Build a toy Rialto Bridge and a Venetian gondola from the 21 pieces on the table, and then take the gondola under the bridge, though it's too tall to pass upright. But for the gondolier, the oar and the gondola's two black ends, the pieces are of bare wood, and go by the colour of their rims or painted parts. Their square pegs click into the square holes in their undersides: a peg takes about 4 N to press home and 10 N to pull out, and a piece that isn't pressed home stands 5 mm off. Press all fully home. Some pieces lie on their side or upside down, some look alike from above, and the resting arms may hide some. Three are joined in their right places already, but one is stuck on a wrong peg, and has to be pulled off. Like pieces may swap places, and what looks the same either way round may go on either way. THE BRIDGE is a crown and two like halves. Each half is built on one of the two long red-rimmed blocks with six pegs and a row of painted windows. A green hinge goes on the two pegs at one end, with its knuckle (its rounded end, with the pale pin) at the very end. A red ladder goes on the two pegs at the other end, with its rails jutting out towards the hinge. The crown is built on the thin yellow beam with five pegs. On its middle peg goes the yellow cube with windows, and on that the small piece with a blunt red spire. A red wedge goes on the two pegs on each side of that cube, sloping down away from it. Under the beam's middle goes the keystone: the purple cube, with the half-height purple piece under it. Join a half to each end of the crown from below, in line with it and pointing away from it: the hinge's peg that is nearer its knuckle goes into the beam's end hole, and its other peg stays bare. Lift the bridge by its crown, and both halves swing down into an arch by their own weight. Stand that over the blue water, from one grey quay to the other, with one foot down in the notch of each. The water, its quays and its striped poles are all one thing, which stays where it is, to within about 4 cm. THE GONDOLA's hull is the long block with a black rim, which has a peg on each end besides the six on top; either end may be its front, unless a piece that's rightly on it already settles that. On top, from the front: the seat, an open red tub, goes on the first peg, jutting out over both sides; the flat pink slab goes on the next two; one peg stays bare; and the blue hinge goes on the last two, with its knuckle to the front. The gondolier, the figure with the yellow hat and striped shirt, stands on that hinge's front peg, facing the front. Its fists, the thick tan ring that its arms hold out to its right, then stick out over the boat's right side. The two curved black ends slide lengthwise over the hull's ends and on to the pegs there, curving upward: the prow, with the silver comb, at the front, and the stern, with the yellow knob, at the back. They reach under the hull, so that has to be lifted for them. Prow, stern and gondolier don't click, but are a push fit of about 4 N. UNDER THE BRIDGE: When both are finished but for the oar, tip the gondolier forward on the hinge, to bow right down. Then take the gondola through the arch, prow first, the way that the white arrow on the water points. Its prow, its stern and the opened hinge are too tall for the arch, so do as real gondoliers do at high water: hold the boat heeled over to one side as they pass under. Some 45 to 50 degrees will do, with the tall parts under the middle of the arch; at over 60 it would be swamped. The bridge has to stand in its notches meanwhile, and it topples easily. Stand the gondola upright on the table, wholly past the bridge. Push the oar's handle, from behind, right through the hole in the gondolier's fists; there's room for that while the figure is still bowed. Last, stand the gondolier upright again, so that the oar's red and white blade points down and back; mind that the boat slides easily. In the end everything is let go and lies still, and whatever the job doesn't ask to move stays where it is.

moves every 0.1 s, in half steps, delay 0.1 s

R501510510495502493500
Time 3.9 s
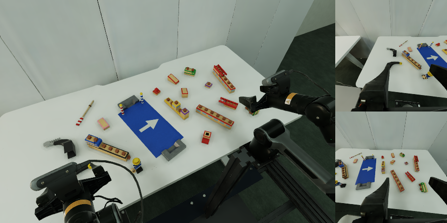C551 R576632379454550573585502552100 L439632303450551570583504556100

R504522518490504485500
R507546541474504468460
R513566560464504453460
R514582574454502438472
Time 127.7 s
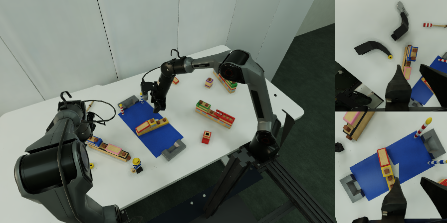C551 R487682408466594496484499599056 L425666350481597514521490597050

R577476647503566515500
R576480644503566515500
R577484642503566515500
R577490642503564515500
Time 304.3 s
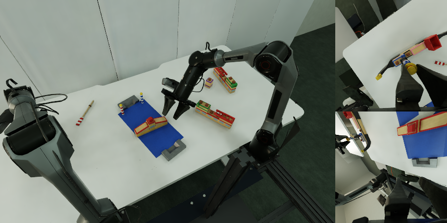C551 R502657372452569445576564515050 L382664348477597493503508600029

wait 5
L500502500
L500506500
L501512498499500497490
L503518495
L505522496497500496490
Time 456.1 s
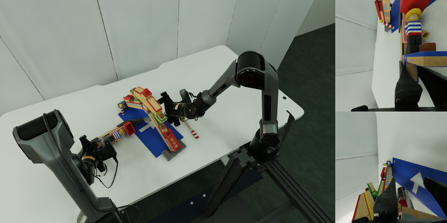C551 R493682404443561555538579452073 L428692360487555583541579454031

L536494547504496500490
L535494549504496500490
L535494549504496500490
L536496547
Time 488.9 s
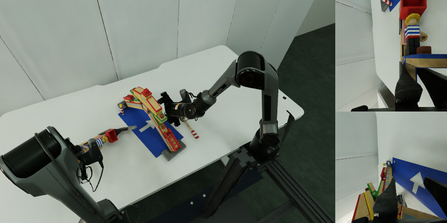C551 R493682404443561555538579453073 L414684346473563573535577446031

L524526536525512479490
L519514536518508487490
L516502529512504495490
L513496526510504499490
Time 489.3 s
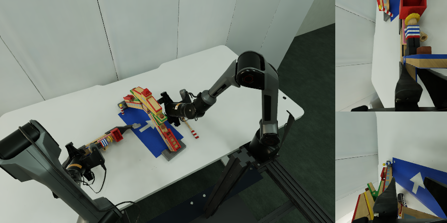C551 R493682404443561555538579453073 L418691350485558580542577452031

L507492520508502502490
L500492516506502501490
L500490513506502501490
L499490511506500501490
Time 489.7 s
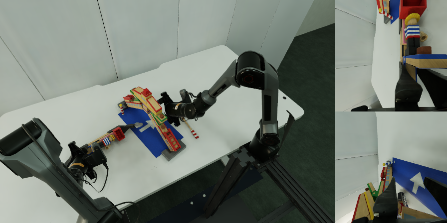C551 R493682404443561555538579453073 L419691351485558580542577452031

L499492511506500501490
L500492512
L499492511506502501490
L499490511
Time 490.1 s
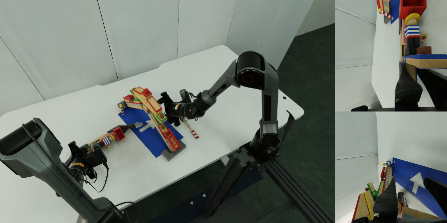C551 R493682404443561555538579453073 L419691351485557580542577452031

L499490511
L499490511
L499492511
L497492510
L499490511
L499490511
L497490510
L499490511
L497490510
L497490510
L497492510
L499492511
L499490511
L499490511
L499490511
L499490511
L499490511
L502490513506500501490
L503490515506500501490
L512490520508498502490
L514490524511496501490
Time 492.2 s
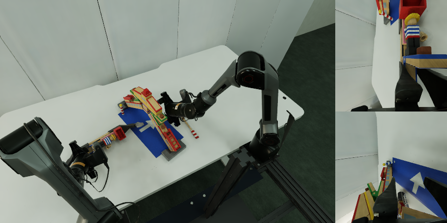C551 R493682404443561555538579453073 L420691352485557581541578452030

L524488531511496501490
L529486534511496501490
L536486538509496500490
L538488539509496500490
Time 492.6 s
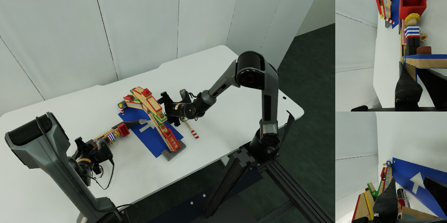C551 R493682404443561555538579453073 L424691357484555582540580454030

L541488541507496499490
L541488541507496499490
L542490544505496498490
L540490547505496498490
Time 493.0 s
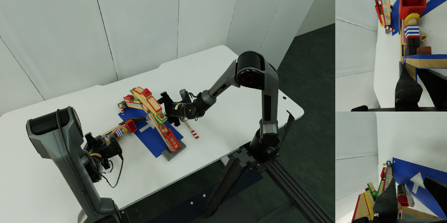C551 R493682404443561555538579453073 L432691362484554582539580455030

L540490547506496497490
L540490547506494497490
L540492547505496496490
L539492549505496496490
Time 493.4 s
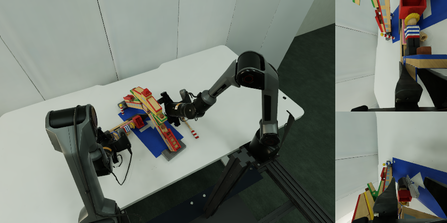C551 R493682404443561555538579453073 L440691369483554582539580455030

L540490547505496496490
L542490548505496498490
L542490548505496498490
L542490548505496498490
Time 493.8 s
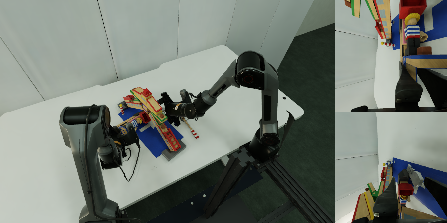C551 R493682404443561555538579453073 L447691375483554582539580455030

L542490548504496497490
L544490549
L541490545
L537490541
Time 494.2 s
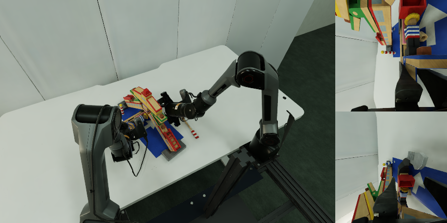C551 R493682404443561555538579453073 L454691382483554582540580455030

L528490531
L521490525
L511490517
L506490515
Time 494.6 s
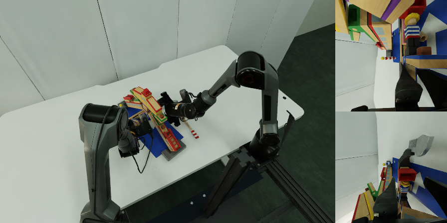C551 R493682404443561555538579453073 L458691385482554582540580455030

L504490514
L503490511
L503490511
L503490511
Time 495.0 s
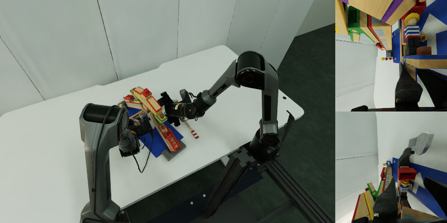C551 R493682404443561555538579453073 L459691386482554582540580455030

L503490511
L503490511
L503490511
L502490508
L501490507
L499490506
L499490506
L499490506
L499490506
L499490506
L499490506
L500492504
L498492504
L498494504
L498494504
L499494502
L499492502
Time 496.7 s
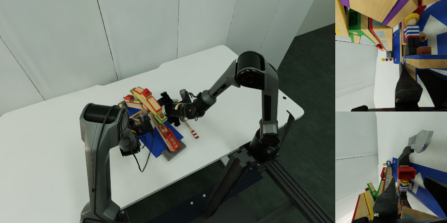C551 R493682404443561555538579453073 L459691387482554582540580456030

L498494504
L499494502
R497502501 L499494502
R496506503499498502500 L499494502
R491512509498498504500 L498494504
R486514513499498506500 L499494502
R481518519499498506500 L499494502
R473518524501498507500 L499494502
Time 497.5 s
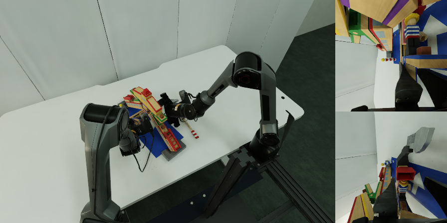C551 R492684404442561554538579452073 L459691387482554582540580456030

R470516525 L498494504
R472516526 L498494504
R476512523 L499494502
R480508521 L499494502
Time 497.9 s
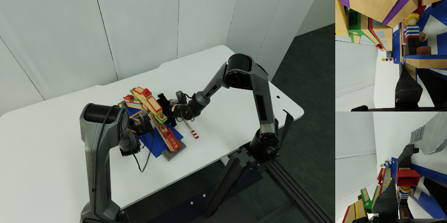C551 R488689408440560553537580452073 L459691387482554582540580456030

R485504515 L499494502
R489502512 L499494502
R492500507501500503460 L499494502
R494498506501502503460 L499494502
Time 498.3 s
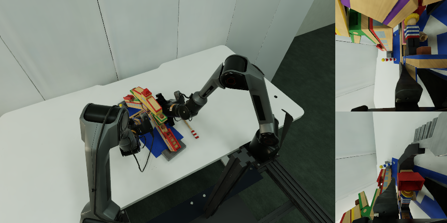C551 R487690409440560553537580452066 L459691387482554582540580456030

R494496506502502501460 L499496502
R498500504500500500460 L498494504
R498502504500500500460 L499494502
R499502502498500499460 L499496502
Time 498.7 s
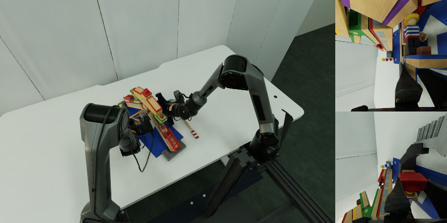C551 R486689409439559554536580453051 L459691387482554582540580456030

L499496502
L499494502
L499494502
L499496502
L499496502
L501496503
L501496503
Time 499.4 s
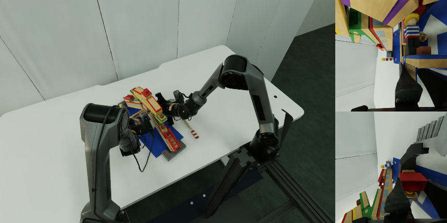C551 R486689410439559553537580453051 L459691387482554582540580456030

L501496503
L501496503
L501496503
L501496503
L501496503
L501496503
L499496502
L499496502
L499496502
L499496502
L499496502
L499496502
L499496502
L499496502
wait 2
R499496502502502501490 L501502498
R496492503 L500506496498500499490
R495488504503502504490 L499510493
R494486503504500505490 L500514491496500500490
R495486504 L500512491496500500516
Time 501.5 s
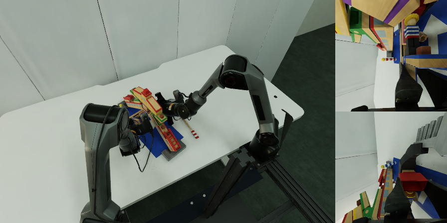C551 R486689410439559553537580453051 L459691387482554582540580456030

R495488504 L500512491496500500516
R495488504 L500514491496500500513
R494484503505500503490 L503526486489504503500
R492484502505498503490 L502530483486504504500
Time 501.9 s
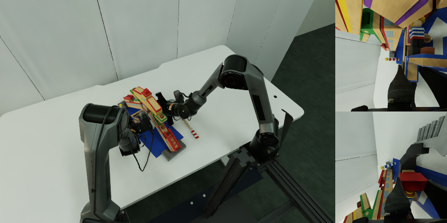C551 R486689410440559554535580451051 L458688388481551584543581461045

R492484502505498503490 L502532483485506506500
R493484501505498503490 L504528480485506506500
R493484501506498501490 L506524476485506506500
R493484501506498501490 L508518465485506506500
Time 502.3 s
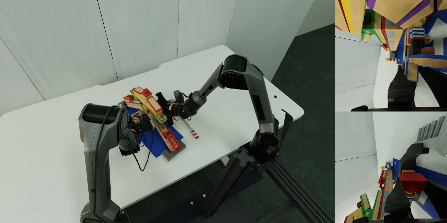C551 R486689410440559554535580451051 L459687388482550585544581462045

R493484501505498503490 L510520453483506507500
R493486501504500505490 L515518435483506507500
R493486501 L516516425480506507500
R494488499 L517510411478504506500
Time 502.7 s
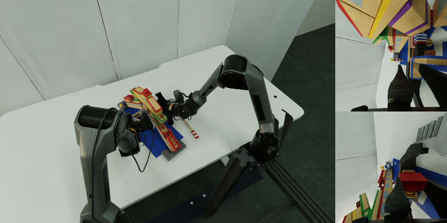C551 R486689410440559554536580452051 L460681386483546587544583465045

R496488500503500504490 L515506406478504506500
R496490500 L516510404477504508500
R496492498 L514514407476504510500
R497494496502500501490 L511526422475504509500
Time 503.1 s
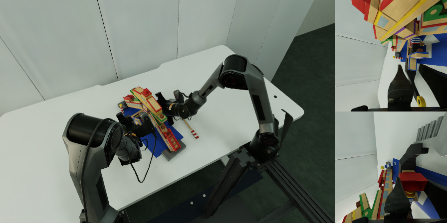C551 R486689410440559554536580452051 L463672376482543588544584468045

R497496496 L509534434475506509500
R499496497 L505548448472506510500
R499496497 L504554459472506510500
R499496497 L503558465472506510500
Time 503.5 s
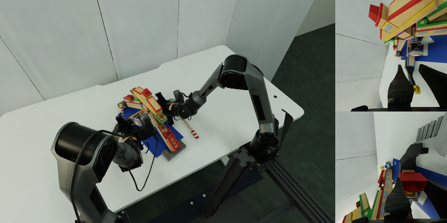C551 R486689410440559554537580452051 L464668371481542589544584469045

R499496497 L504560468473508508500
R499496497 L504558468473508508500
R499498497 L504558468473508508500
R499496497 L504558468473508508500
L504560468473508508500
L504560468473506508500
L504560468473506508500
L503560470473508508500
L503558470473508508500
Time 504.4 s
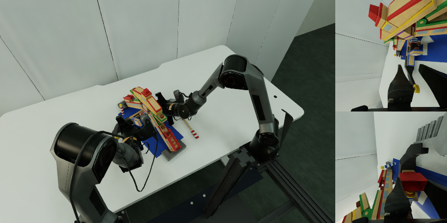C551 R486689410440559554537580453051 L464668370481543588544584469045

L503558470473508508500
L504560468473508508500
L503560470473508508500
L503558470473508508500
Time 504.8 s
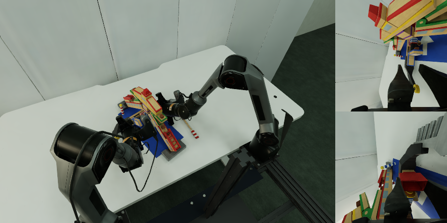C551 R486689410440559554536580453051 L464668370481543588544584468045

L503558470473508508500
L503558470473508508500
L503558470475506509500
L503558470475506509500
L503552474477506508500
L502548476478506506500
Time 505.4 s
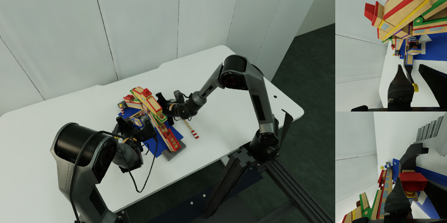C551 R486689410440559554536580453051 L464669369482545588543584467045

L502548476478506506500
L502548476478504506500
L504546477478506506500
L504546477479504505500
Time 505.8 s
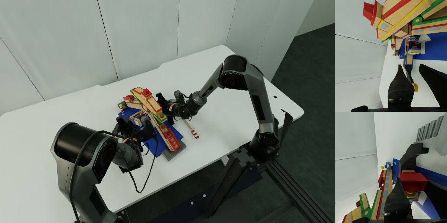C551 R486689410440559554536580453051 L464670369482545587543584466045

L504546477479504505500
L501544478481504506500
L503544479481504506500
R502498501 L503544479481504506500
R504498505498500499490 L501544478481504506500
R513498509499500497490 L503544479481504506500
R520496513498500495490 L503544479481504506500
R532496520499500493490 L501544478481504506500
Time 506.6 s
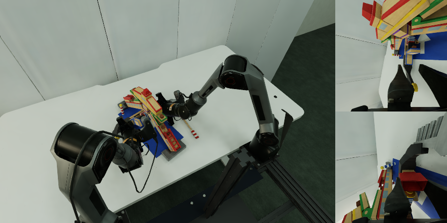C551 R487689410440559554537580453051 L464670369482545587543583465045

R541496529499502493490 L501544478481504506500
R549496540 L503544479481504506500
R551496548 L501544478481504506500
R554496552 L501544478481504506500
